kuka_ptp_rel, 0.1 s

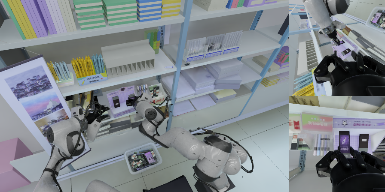R joints -50 -47 83 -128 18 172 34, 550 39 109, 89 4 -45, -5 100 0, 44. L joints -50 -73 41 -154 -1 143 -35, 399 250 210, 48 -77 -43, -4 47 -88, 65. Camera -306 287 1011, 66 -27 -70, -38 -93 0

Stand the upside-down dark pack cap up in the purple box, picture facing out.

R: PTP_REL {A1 -0.65, A2 0.06, A3 0.45, A4 0.33, A5 0.02, A6 0.20, A7 -0.03}
R: GRIP(4.3)
L: PTP_REL {A1 -0.03, A2 -0.03, A3 0.03, A4 0.01, A5 0.06, A6 -0.01, A7 -0.04}
L: GRIP(64.5)
